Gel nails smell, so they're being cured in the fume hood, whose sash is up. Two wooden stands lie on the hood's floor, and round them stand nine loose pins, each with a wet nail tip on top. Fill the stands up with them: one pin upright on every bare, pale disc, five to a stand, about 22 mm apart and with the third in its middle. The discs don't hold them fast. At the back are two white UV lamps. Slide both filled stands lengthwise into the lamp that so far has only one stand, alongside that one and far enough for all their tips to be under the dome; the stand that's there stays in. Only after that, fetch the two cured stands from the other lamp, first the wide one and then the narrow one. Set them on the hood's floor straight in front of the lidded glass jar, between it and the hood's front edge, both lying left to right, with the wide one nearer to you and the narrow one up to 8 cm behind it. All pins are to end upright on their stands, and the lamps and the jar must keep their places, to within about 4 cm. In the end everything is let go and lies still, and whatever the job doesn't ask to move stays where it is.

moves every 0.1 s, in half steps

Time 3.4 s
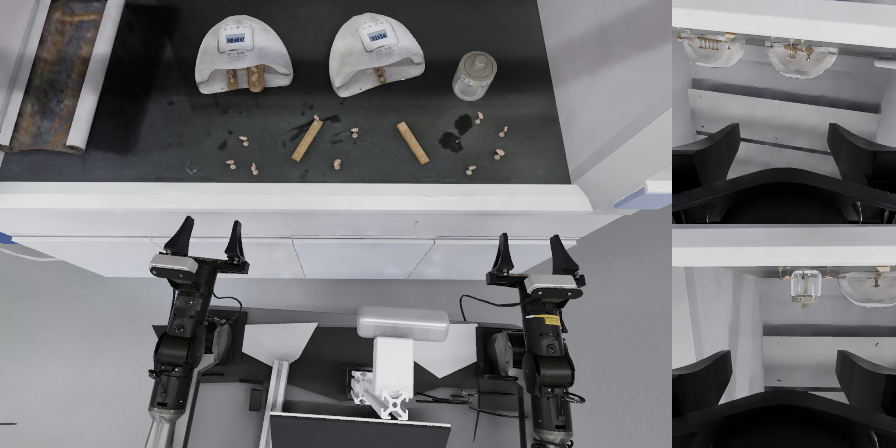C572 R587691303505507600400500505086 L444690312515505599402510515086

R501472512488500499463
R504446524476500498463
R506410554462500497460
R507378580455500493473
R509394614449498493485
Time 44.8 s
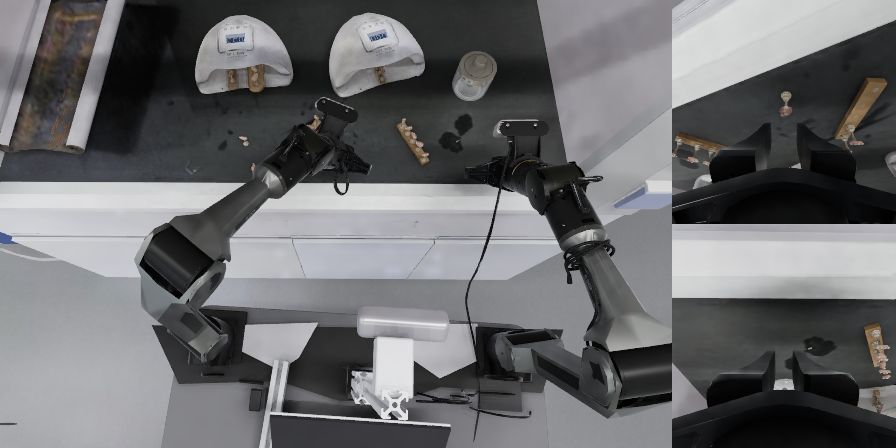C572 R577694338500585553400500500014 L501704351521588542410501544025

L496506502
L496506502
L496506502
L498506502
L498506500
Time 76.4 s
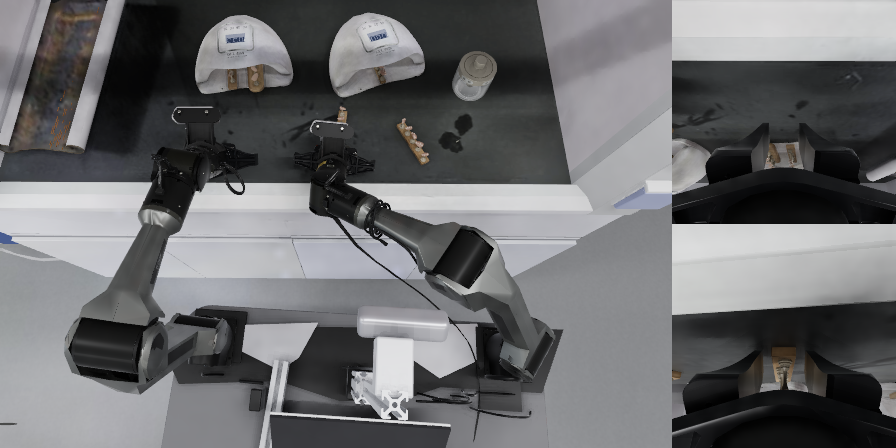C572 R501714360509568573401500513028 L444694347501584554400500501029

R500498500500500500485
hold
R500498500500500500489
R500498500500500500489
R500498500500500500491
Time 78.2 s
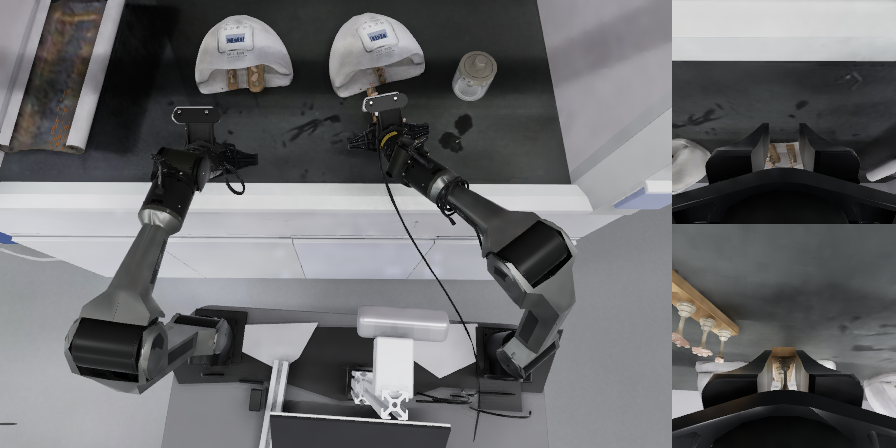C572 R524708371488568572402504481018 L444694347501584554400500501029

R521508513499476508490
R517506513499478508490
R503504508501484510490
R488500505501490512490
R480498501501496514490
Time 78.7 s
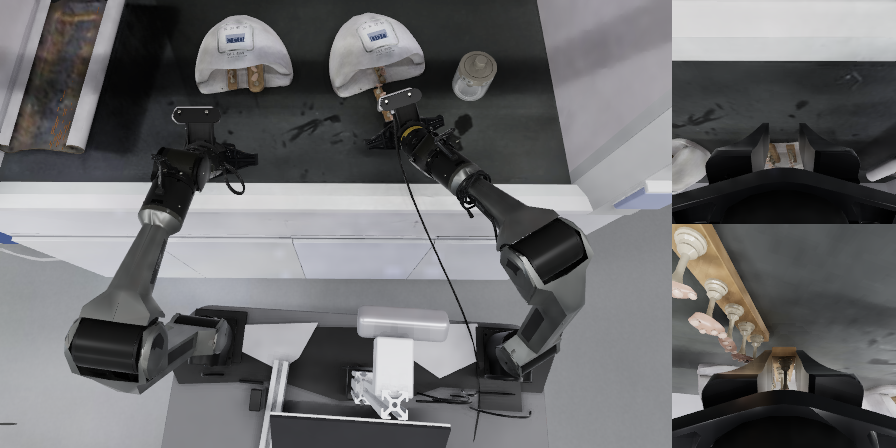C572 R530709373483570569405506470018 L444694347501584554400500501029

R476496502503498516490
R478494503503498516490
R478494503503500516490
R482494503503500514490
R486498501501500508490
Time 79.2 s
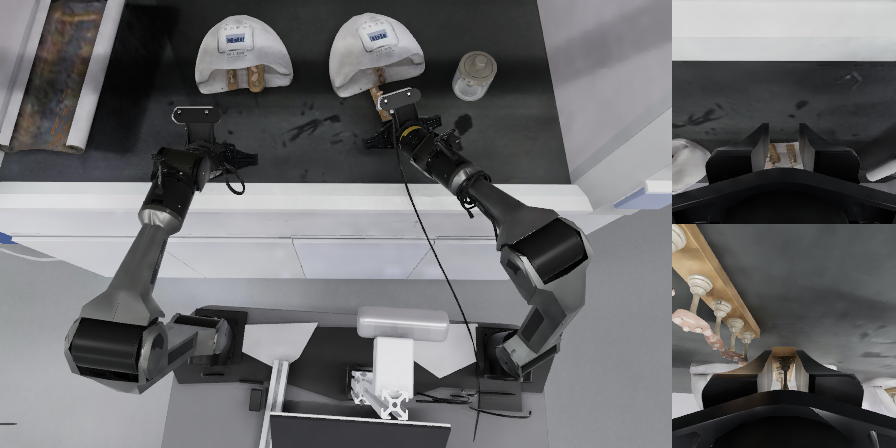C572 R528709373479568570405502469018 L444694347501584554400500501029

R492500501
R496500500
hold
hold
hold
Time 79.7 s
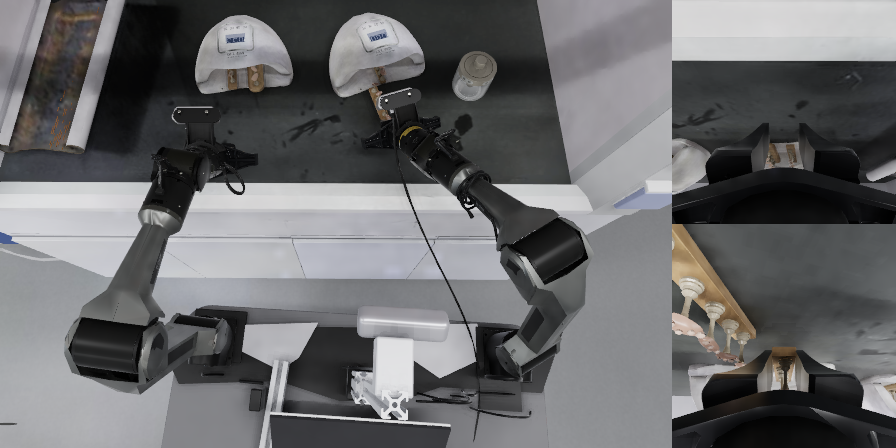C572 R528709373478569569405500470018 L444694347501584554400500501029

R492494525
R485490547502500500490
R480492567504500500490
R483500575
R483506579502502500490
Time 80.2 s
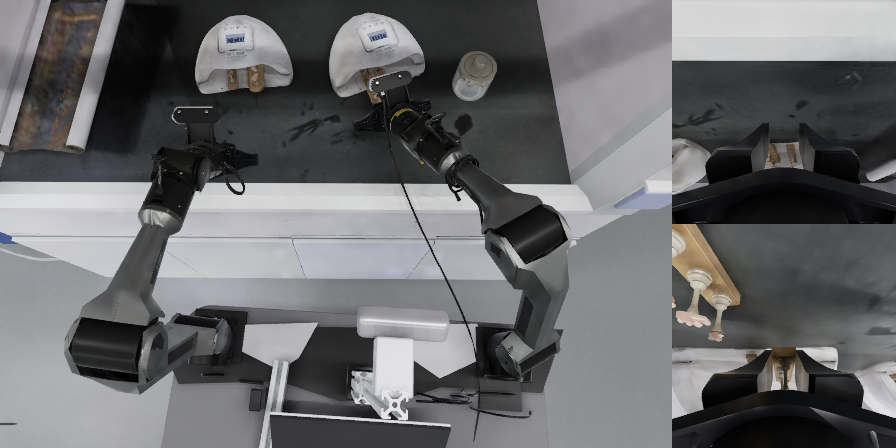C572 R523707385476566571405500469018 L444694347501584554400500501029

R483506581
R483504577502502500490
R485500573504502500490
R488498561
R489496551
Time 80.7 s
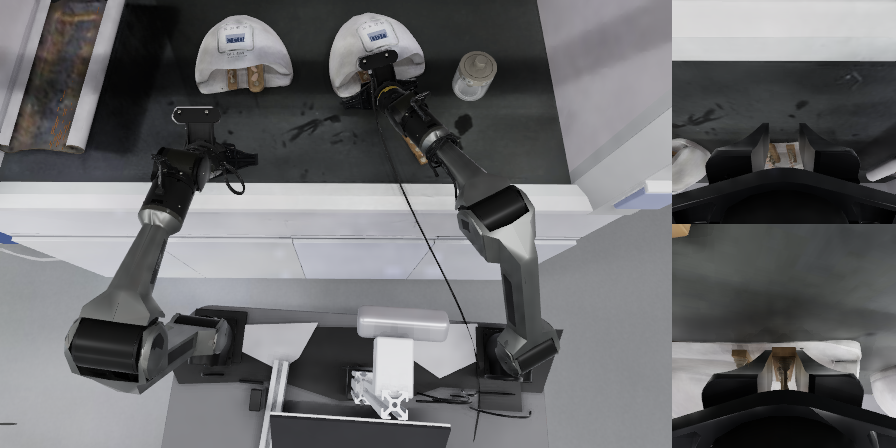C572 R518711400477565572405500469018 L444694347501584554400500501029

R494494536
R498494528
R503494514
R506494506
R508494499
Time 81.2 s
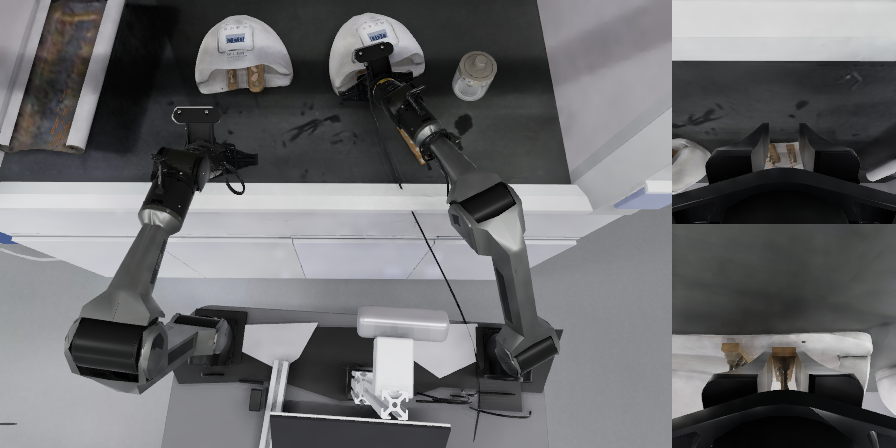C572 R517712404476564573405500469018 L444694347501584554400500501029

R508494499
R508494499
R508494499
R508494499
R506496500
R506496500
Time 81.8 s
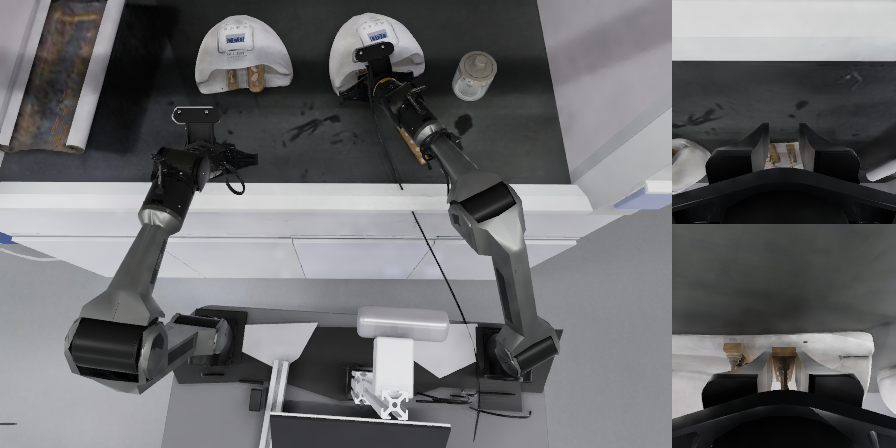C572 R517712404476565573405500469018 L444694347501584554400500501029

R504496500
R504496500
R502496500
R500496500
hold
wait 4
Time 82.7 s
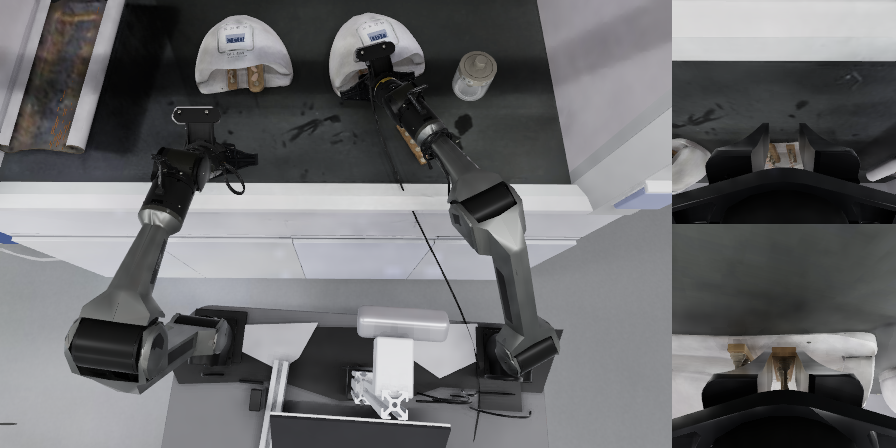C572 R518712404477565572405500470018 L444694347501584554400500501029

R500498500500500502514
R500498500500500502510
R498498500500500500507
R498496500
R496496498
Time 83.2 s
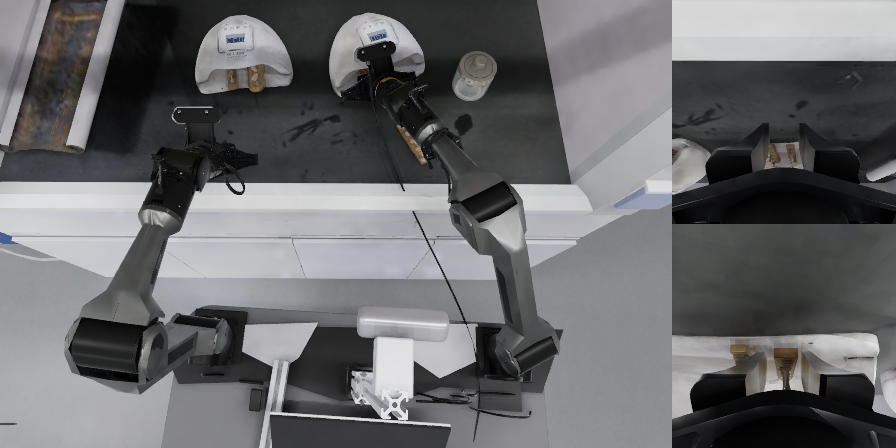C572 R518712404477566572405500470028 L444694347501584554400500501029

R496498500
R504490474
R513482447
R523474422500496500507
R528466414502494502507
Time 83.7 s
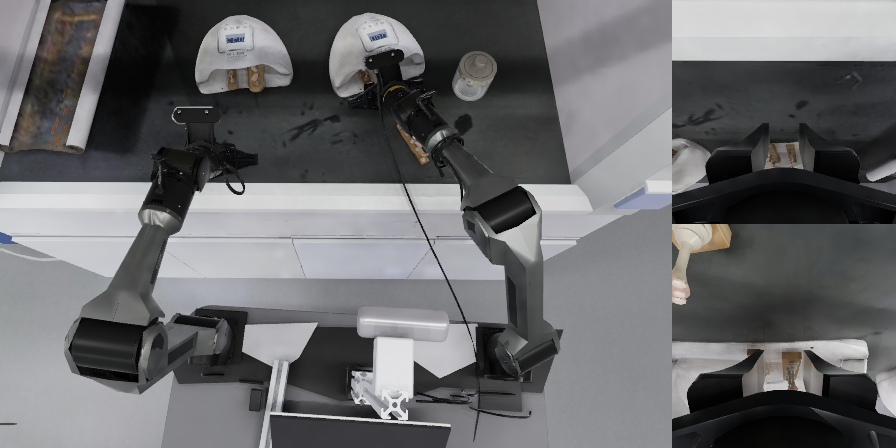C572 R523709395478567571404500470032 L444694347501584554400500501029

R545464397500490500522
R560468382496486498518
R578486373494486496509
R586504370492486497500
R584530374492486497500
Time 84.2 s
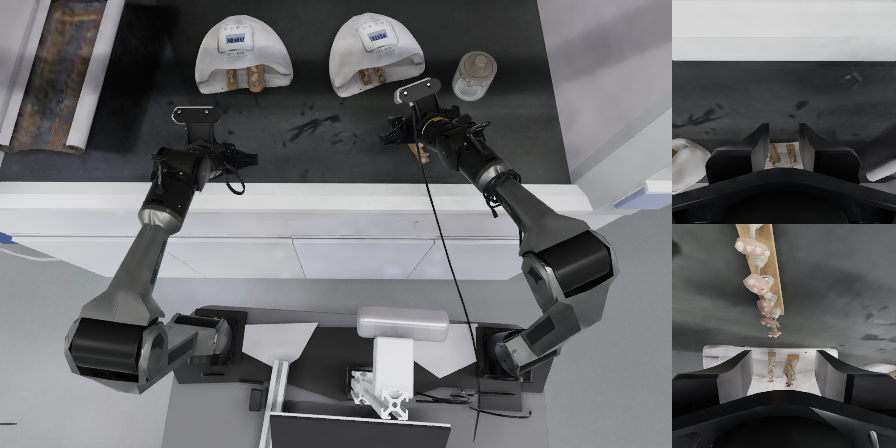C572 R537701369472569566408501461051 L444694347501584554400500501029

R580548380490486495500
R562554410492490497500
R544552435492494499500
R524544468494498498500
R511538487492502501500
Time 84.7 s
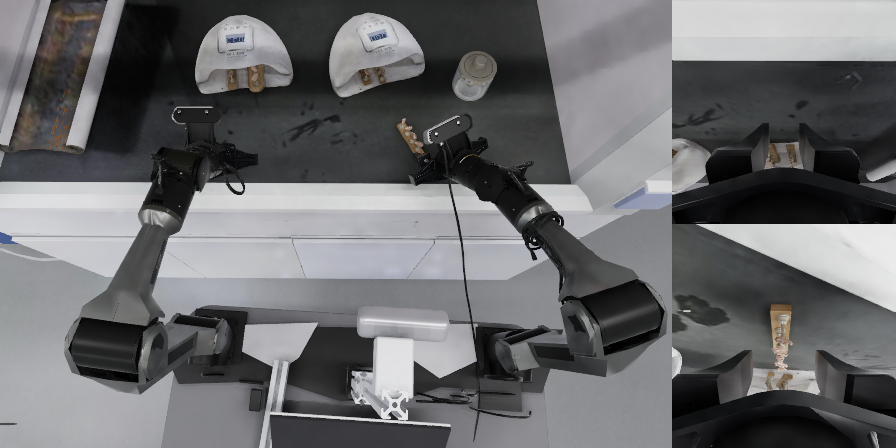C572 R547703353468570564412502453051 L444694347501584554400500501029

R504538498492504501500
R502538500490504501500
R502540500488504501500
R502540500488504501500
R502538498490504501500
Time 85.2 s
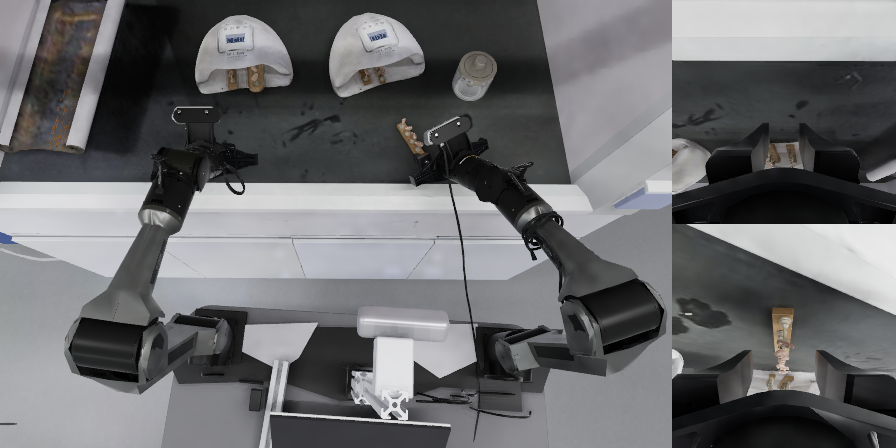C572 R547704353468571563411502454052 L444694347501584554400500501029

R502530498492502501500
R500518500
R500506500
hold
hold
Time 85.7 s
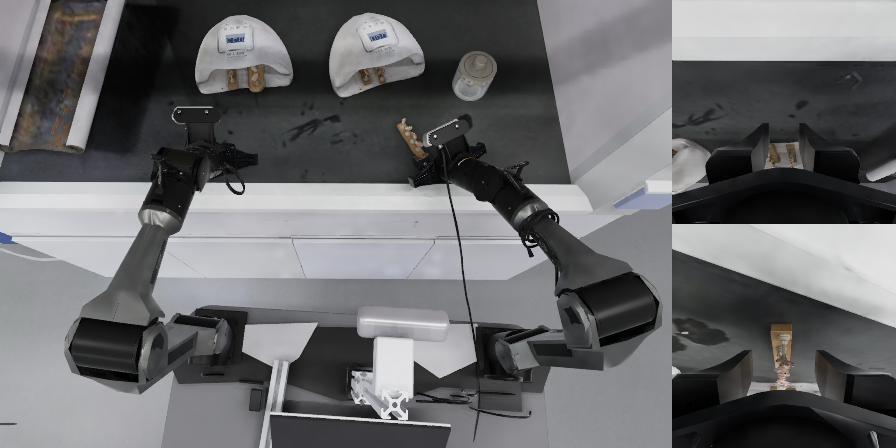C572 R547707352469572562411499455052 L444694347501584554400500501029

hold
R496512506
R495528510
R495536514
R493536513
R494522506
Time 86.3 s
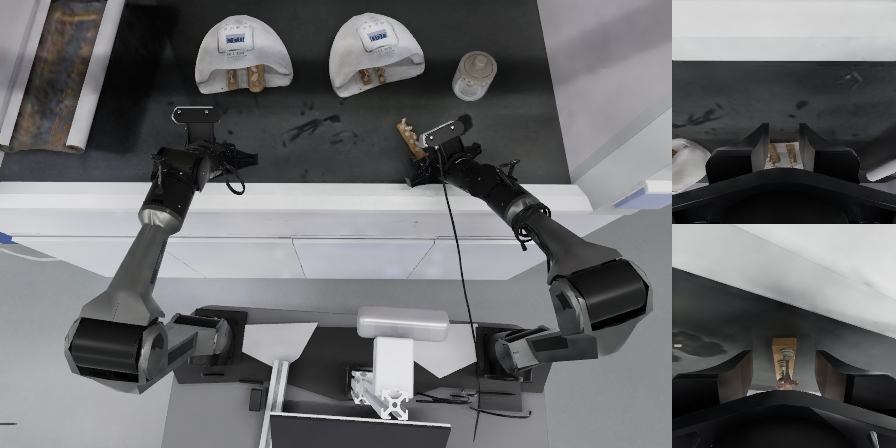C572 R547712355469572562411500455052 L444694347501584554400500501029

R496512500
R494504496
R494504494
R493504492
R493502492
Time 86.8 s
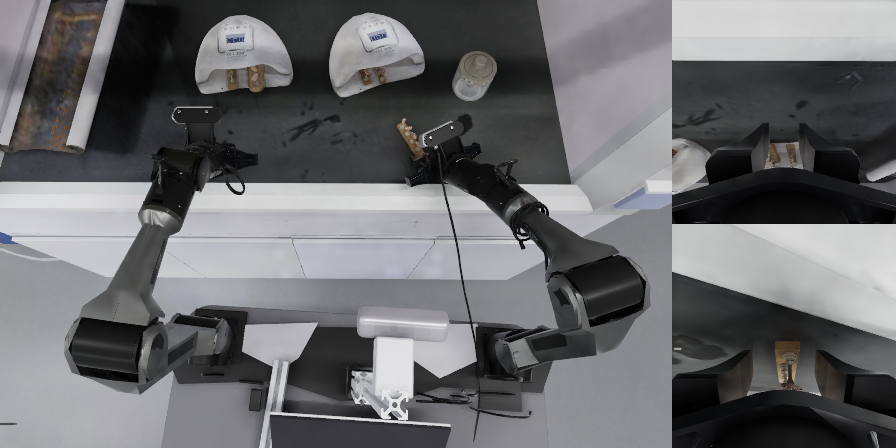C572 R547713355469572563410501456052 L444694347501584554400500501029

R493502492
R494502494
R496500496
R496500496
R498500496
R498500496
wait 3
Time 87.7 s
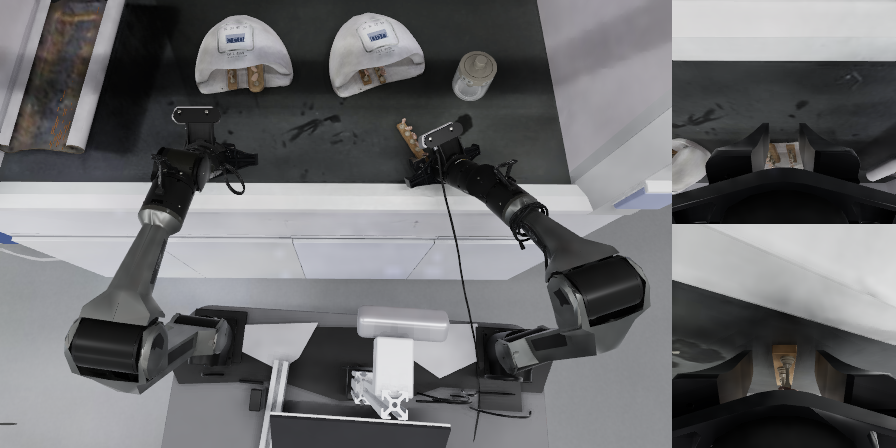C572 R547714355469572562411500455052 L444694347501584554400500501029

hold
R498500500500500500482
R498502500500500500482
R498502500500500500476
R500502500500500500484
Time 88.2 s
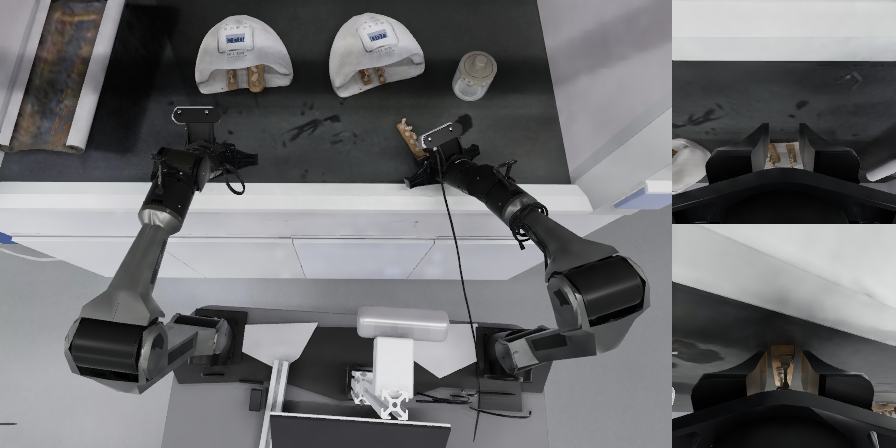C572 R546714355469572562411500455024 L444694347501584554400500501029

R500502500500500500492
hold
R500500502500500500489
R500500502500500498489
R500488504500500500491
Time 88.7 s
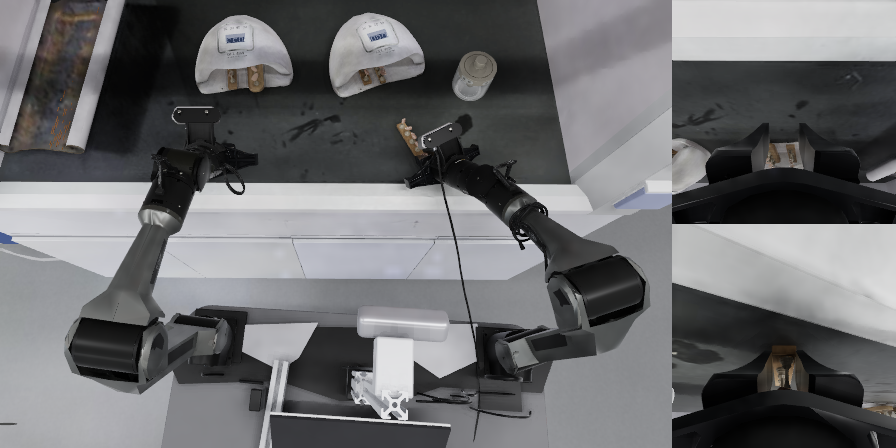C572 R546714355469572562411500455018 L444694347501584554400500501029

R500476506500502500491
R499466508500500500491
R499458510
R496458530504504500490
R495464548506508502490
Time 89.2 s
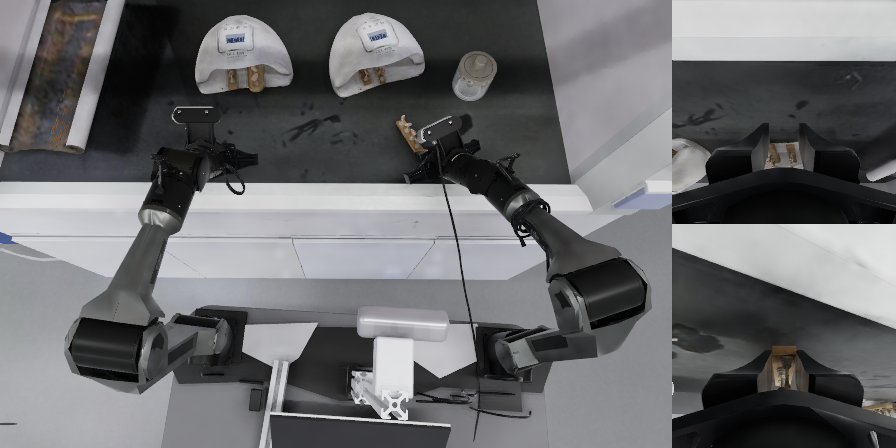C572 R546710356469574560410499456018 L444694347501584554400500501029

R494472563508512501490
R494482567506512502490
R494486565506510500490
R494484565506510500490
R492482567506512500490
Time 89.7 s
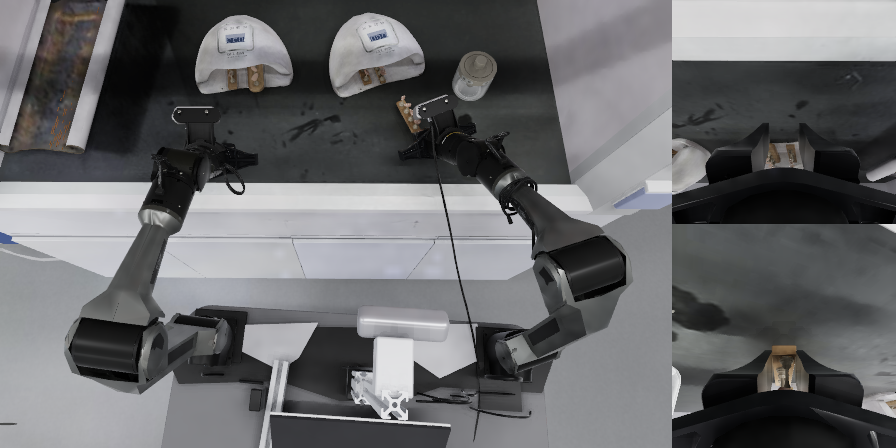C572 R545709366474574561408499462018 L444694347501584554400500501029

R491480571508512501490
R492482569508512501490
R494484565510510501490
R495482544510506501490
R496476528510504501490
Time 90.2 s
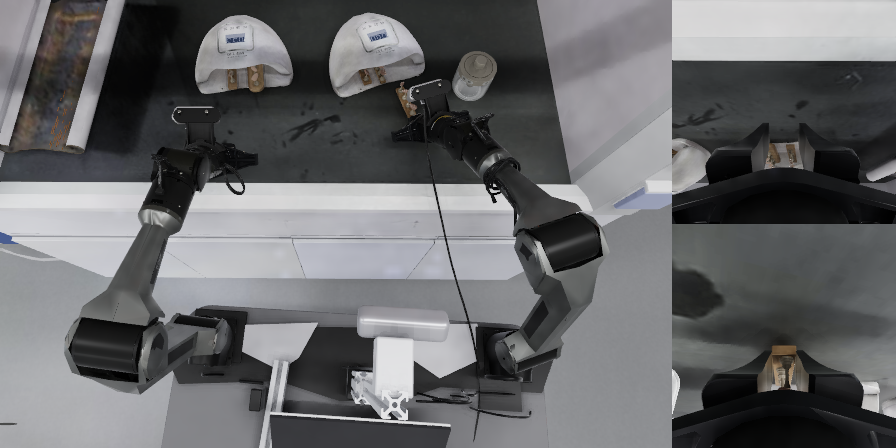C572 R544712376479576562405499469018 L444694347501584554400500501029

R497470518512500501490
R497468516512500501490
R497468516512500501490
R497468516512500501490
R497470514510500501490
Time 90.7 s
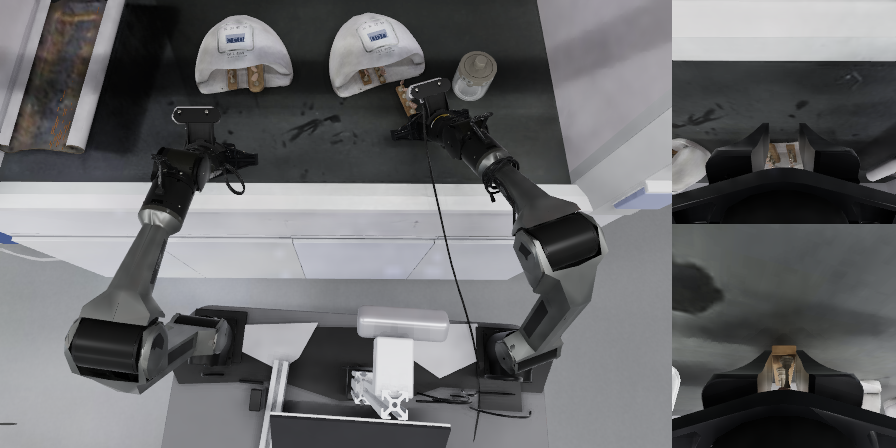C572 R544711377480575563405499470018 L444694347501584554400500501029

R499476512510498501490
R499480508508500501490
R498484504
R498490502
hold
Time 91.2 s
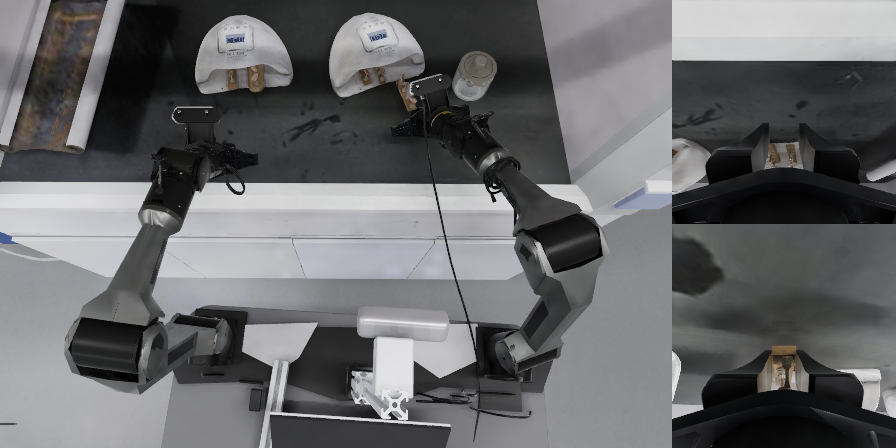C572 R543709378479573566405500470018 L444694347501584554400500501029

hold
hold
R493494522
R487490543
R480494563502500500490
R479512570
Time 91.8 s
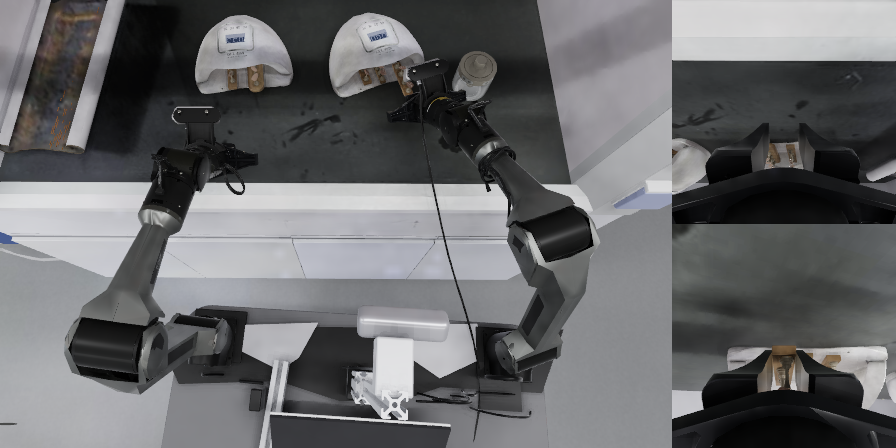C572 R541705387478569569405500470018 L444694347501584554400500501029

R477522574498500500490
R477520574
R479518570500500500490
R478514566
R481514553
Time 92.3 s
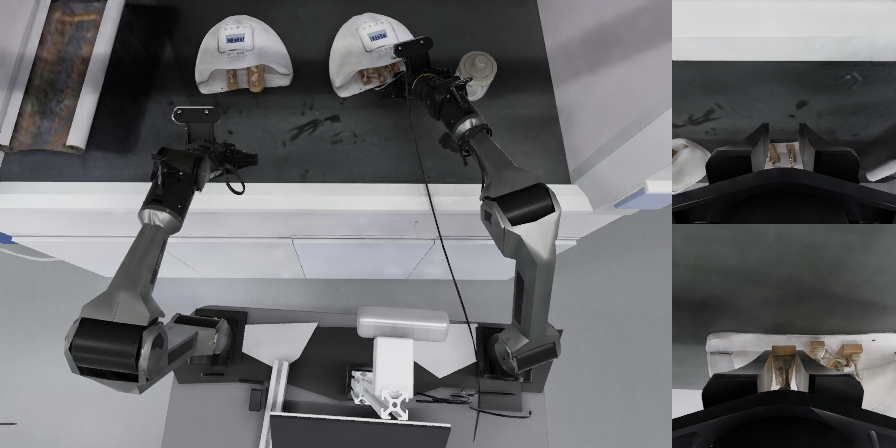C572 R535708403478568570405500470018 L444694347501584554400500501029

R485514543
R492514529
R495514520498500500490
R499512508
R500512498
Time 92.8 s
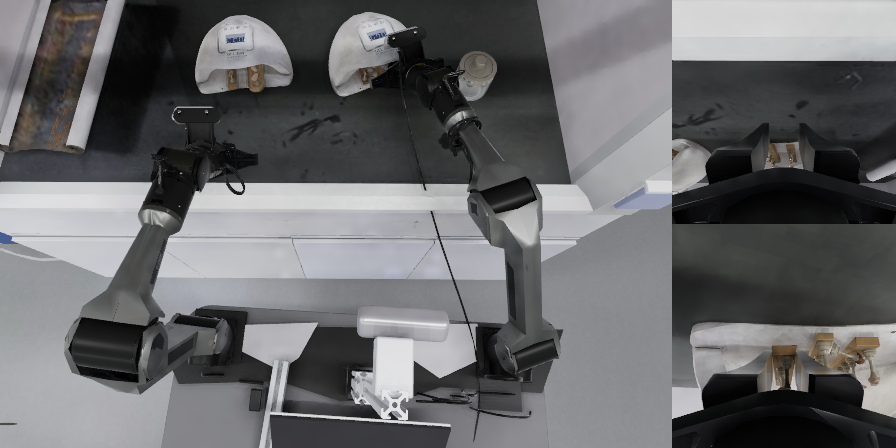C572 R533709410477567571405500470018 L444694347501584554400500501029

R502512494
R502512494494500498490
R502512494494500498490
R502512494494500498490
R501510492
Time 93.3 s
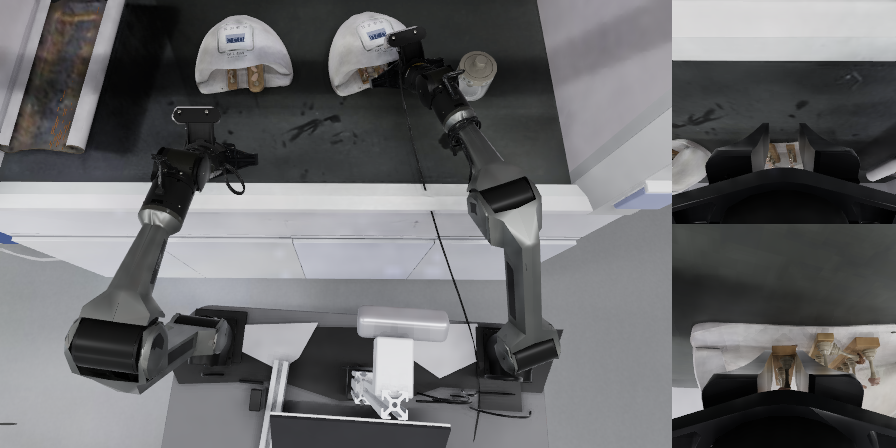C572 R533709410478567571405500470018 L444694347501584554400500501029

R502510494
R502510494
R502510494
R502510496
R502510496
R502508496
R502508496
R502508496
R502508496
R500508496
R500506496
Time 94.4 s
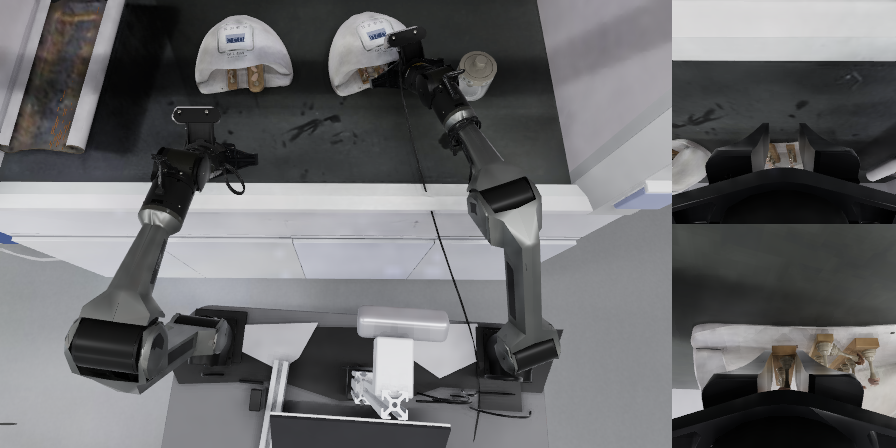C572 R533709410478567570405500470018 L444694347501584554400500501029

R502506496
R502506498
R500506498
R496490504
R498492506
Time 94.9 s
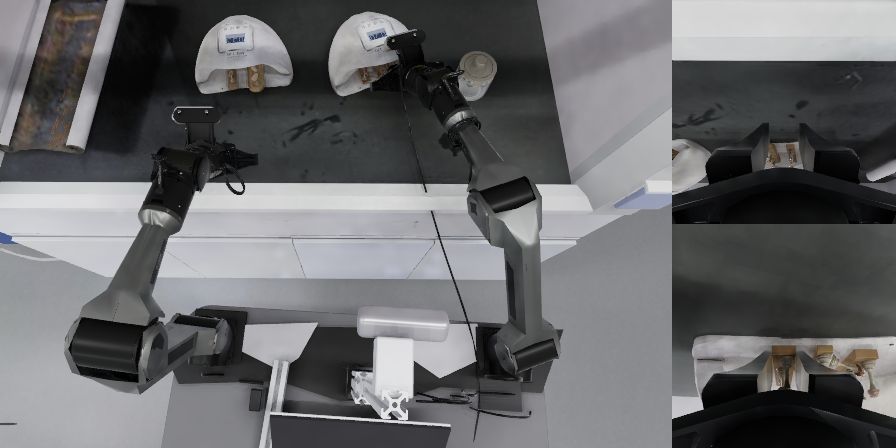C572 R534711409478570569405500470018 L444694347501584554400500501029

R498492506
R498492504
R498488506
R498488506
R499488508
R497488510
R497488510
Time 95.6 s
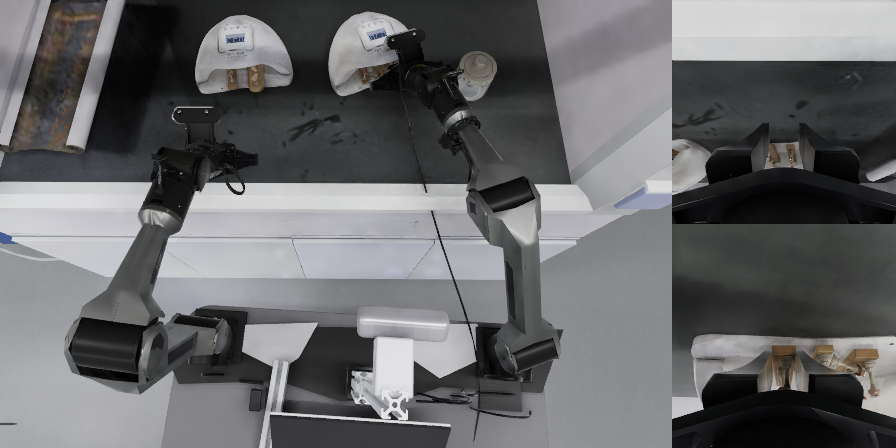C572 R534711409478570568405500469018 L444694347501584554400500501029

R495490510
R497492508
R497492508
R498492506
R498492506
R498494506
R498492506
R498492506
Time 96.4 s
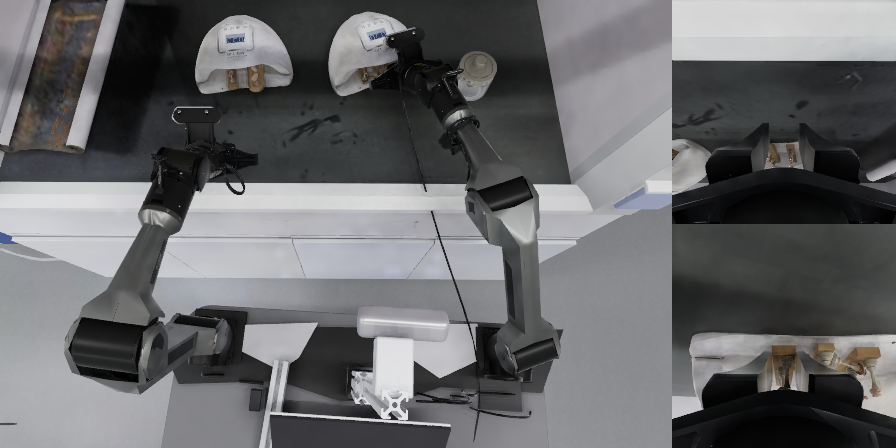C572 R533711410478570568405500469018 L444694347501584554400500501029

R498494504
R498494504
R498494502
R500494502
R500494502
R500494502
R498496502
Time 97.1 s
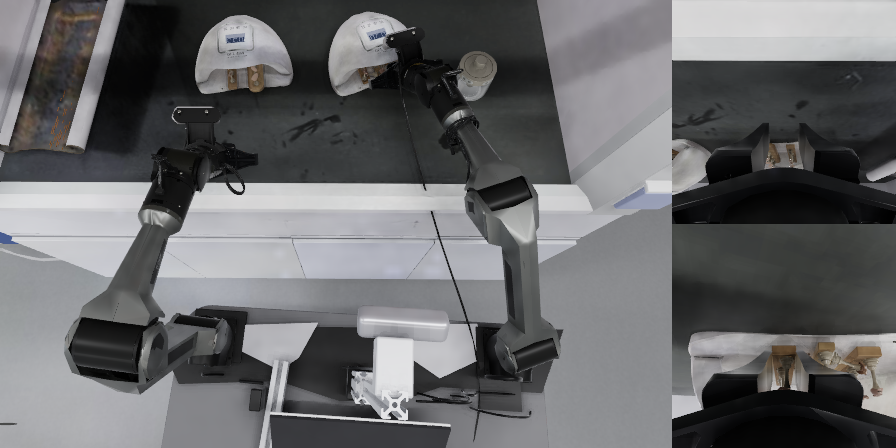C572 R533711410478569569405500469018 L444694347501584554400500501029

R500496500
R500496500
hold
hold
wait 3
R500498500500500502514 L506498526504498500500
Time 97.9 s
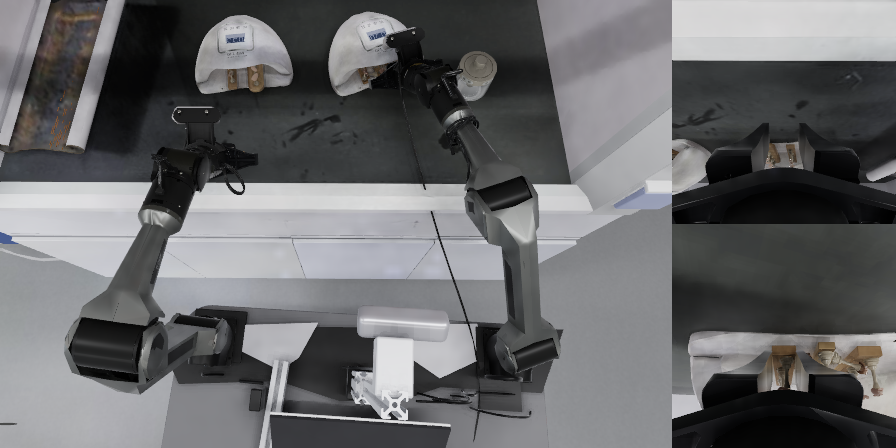C572 R533711410478569569405500469018 L444694347501584554400500501029

R500498500500500502510 L514496553508496499500
R508492475500500500507 L525498599514492501511
R515484451 L531498630520492501511
R527478430498500500500 L536500650526490500514
R535470422498502500500 L536500656528490500509
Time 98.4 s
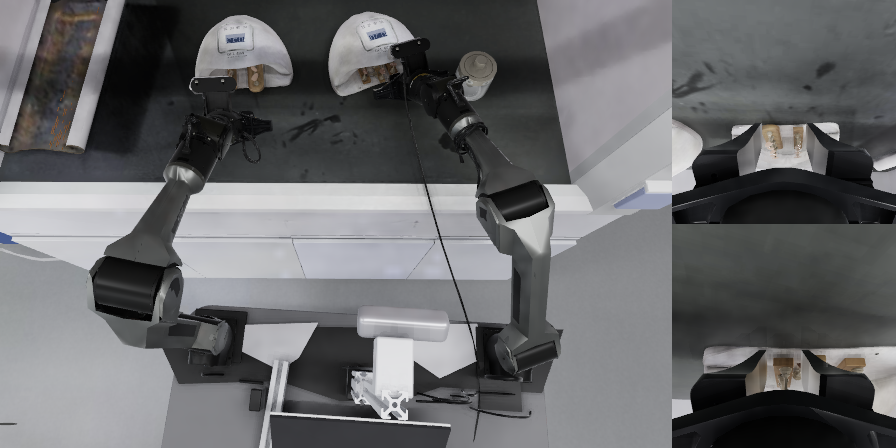C572 R536711401478571567405500469028 L450697369497579561400500496045

R558462410496510500500 L536498648528490502511
R582460402494518500500 L533494640528492502507
R601462397492524499500 L523490603524494500506
R613468394488526497500 L515486569520496501500
R615474392486526497500 L506476534514498501500
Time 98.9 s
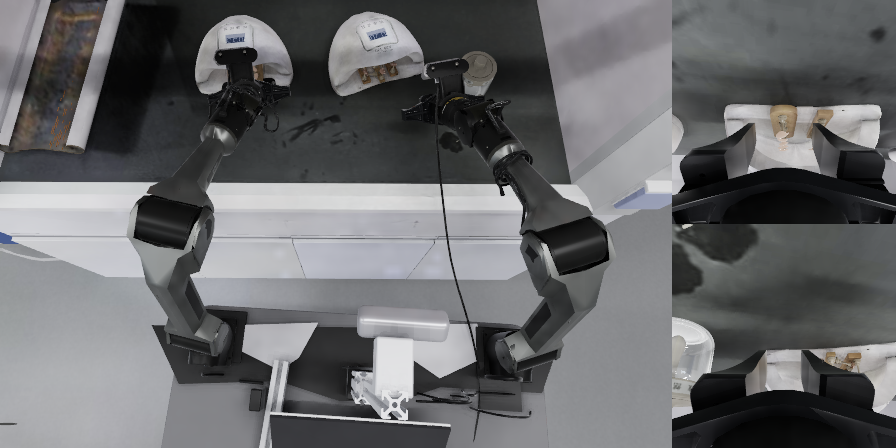C572 R549701381484573567402498479028 L455703391493573568401500490055

R615482388482526497500 L501466516512500501500
R615490384480526495500 L498460506510502501500
R615496382478526495500 L498460504510502501500
R615500382476526494500 L496460502510502503500
R615502382474526494500 L496460502508502503500
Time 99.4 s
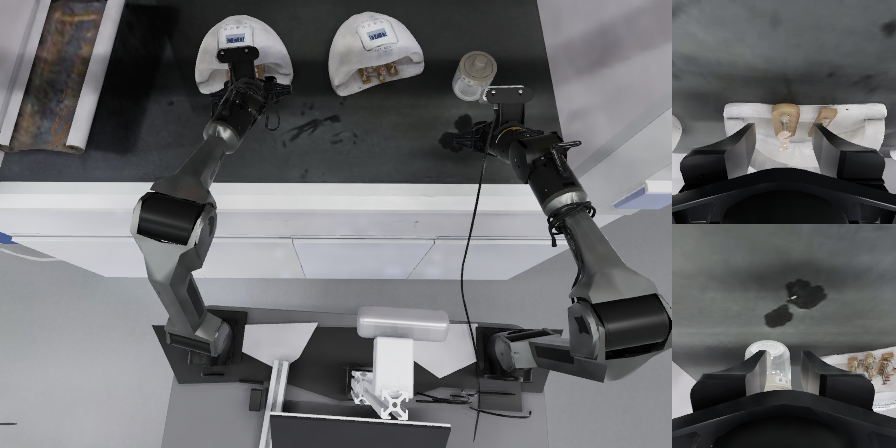C572 R571691357496577564400497497028 L456704393493572569401500490055

R603508391474524496500 L498464500508502501500
R594514402474522496500 L498470500506500500500
R564524432476514498500 L498482498
R541530457478508497500 L498492498
R523538478480504497500
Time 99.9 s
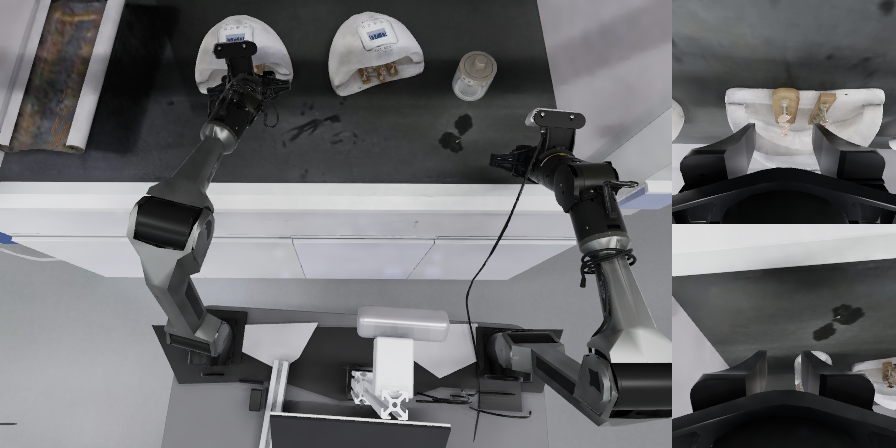C572 R587685340505580560401498510028 L456699394493569572400501490055

R513540491482502499500
R510542495482502499500
R508542497482502499500
R508542497482502499500
R508542497482502499500
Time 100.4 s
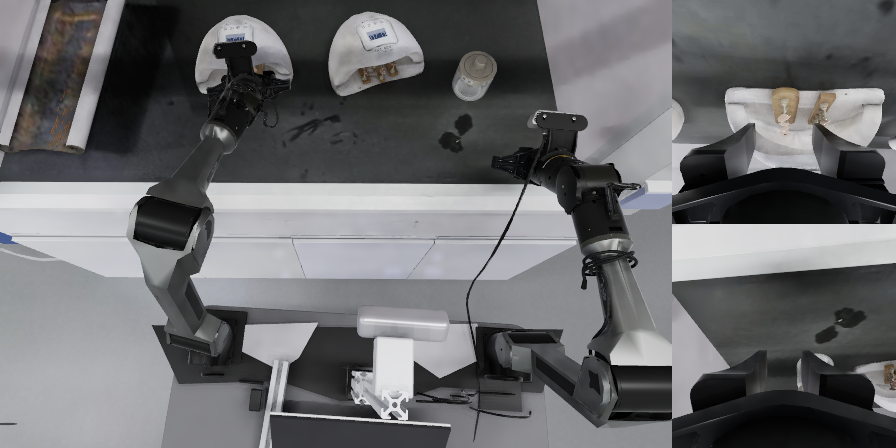C572 R588686339505581558401499511028 L456699394493569572401501490055

R506538500484502499500
R504526502490500499500
R504514502
R502504500
hold
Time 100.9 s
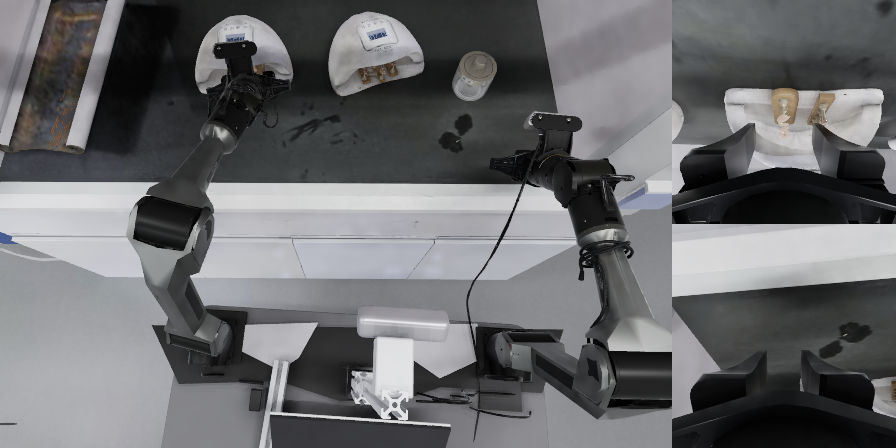C572 R588690339505584553401499511028 L455699394493569572401500490055

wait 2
R488500529506494500500
R474500558514490499500
R449500604526482500500
R429492639538478501500
R412492654546474503500
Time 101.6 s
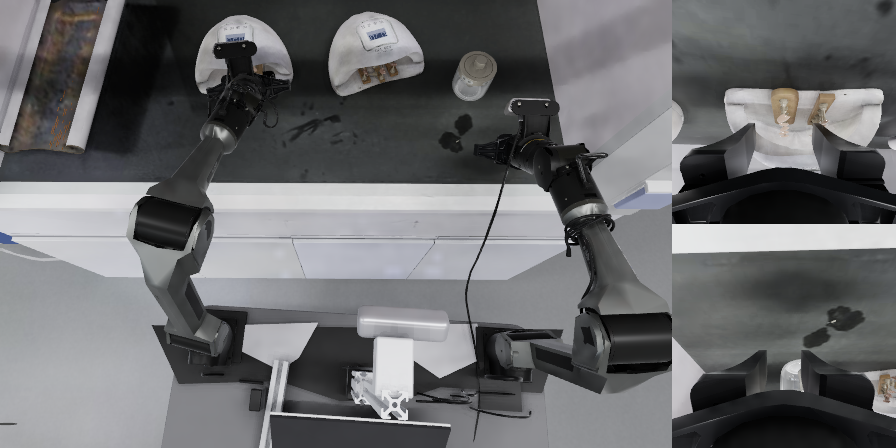C572 R582694353501580560400499502028 L455699394493569572401500490055

R400490655550472505500
R387490646552472505500
R379486640555474508500
R368482627559474510500
R361478617561472512500
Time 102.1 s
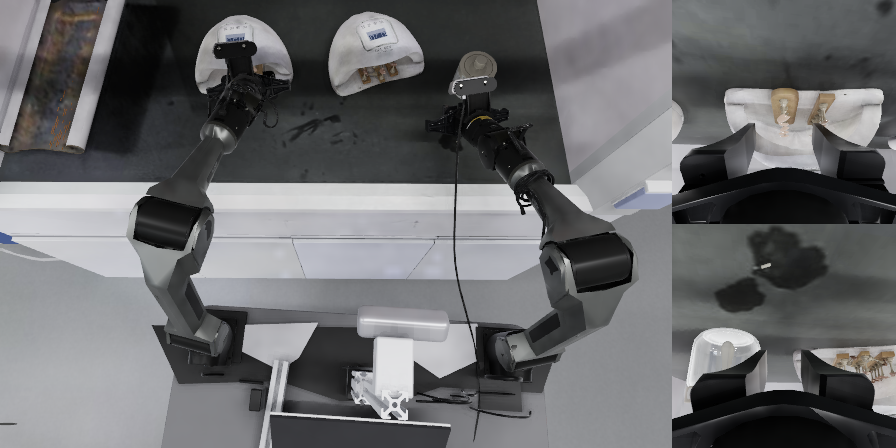C572 R559704380486562577402499483028 L455699394493569572401500490055

R362474601561474514500
R366466589561476516500
R399458577549482513500
R429450571539490513500
R454446565529496512500
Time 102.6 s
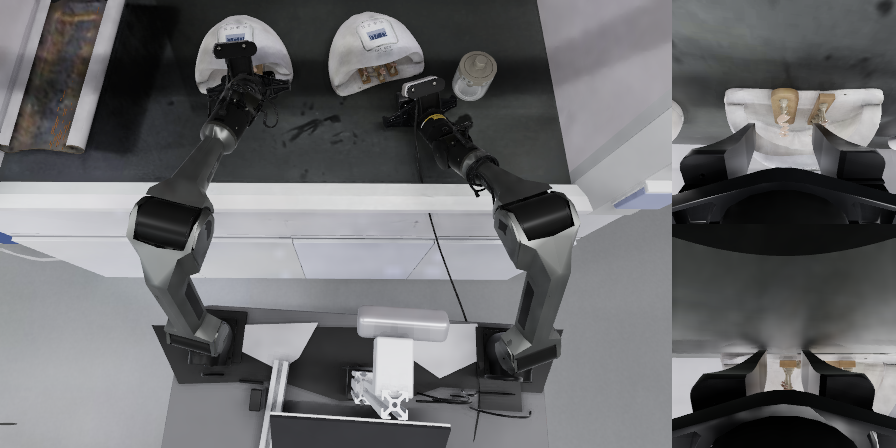C572 R539713396472544585405500469028 L455699394493569572401500490055

R468456558523500511500
R478454538519500509500
R487454519514500507500
R490454507512500505500
R490454503510500505500
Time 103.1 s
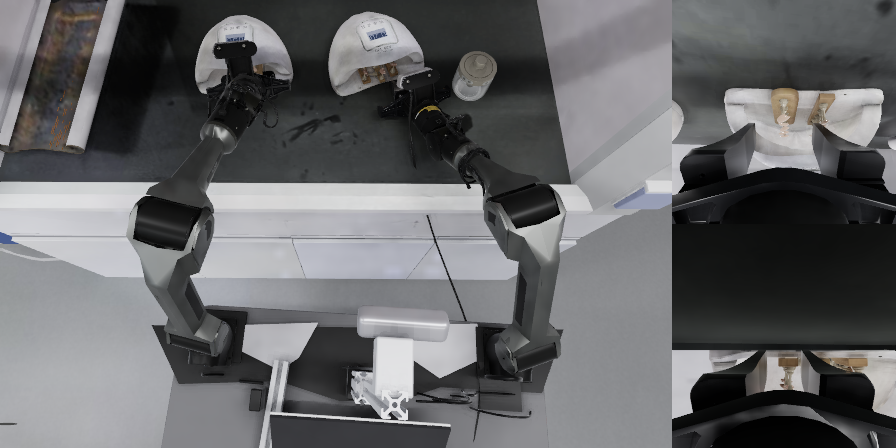C572 R537713402472540587405500469028 L455699394493569572401500490055

R492454501510500505500
R492454501510500505500
R492456501510500505500
R492458501510500503500
R494460502510500503500
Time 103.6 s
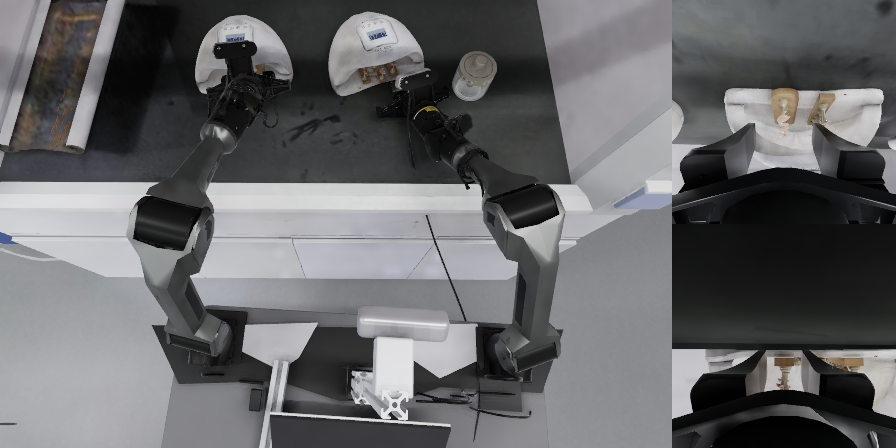C572 R536713402471539587405500469028 L455699394493569572401500490055

R498464504508500503500
R502468504508500503500
R500480504
R500490502
hold
